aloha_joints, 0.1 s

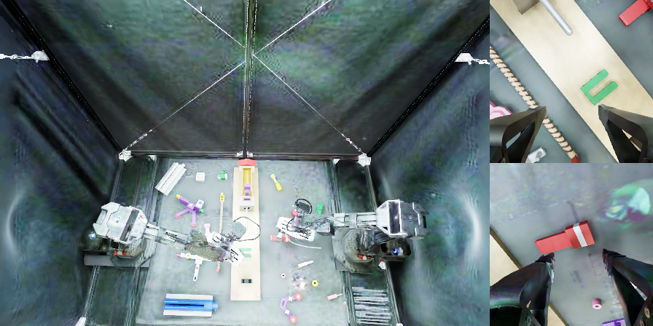R joints -10 -7 47 2 39 99, 38 -186 64, 0 14 -99, -33 -93 -13, 49. L joints -11 11 18 23 50 -77, -20 51 75, 25 -25 -94, -61 -79 4, 60. Camera -208 17 1216, 45 -1 -89, 2 -100 2
[-0.194, 0.198, 0.313, 0.394, 0.876, -1.346, 1.00, -0.173, -0.126, 0.825, 0.038, 0.676, 1.734, 0.82]

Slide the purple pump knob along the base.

[-0.194, 0.198, 0.313, 0.394, 0.876, -1.346, 1.00, -0.182, -0.138, 0.862, 0.041, 0.654, 1.909, 0.83]
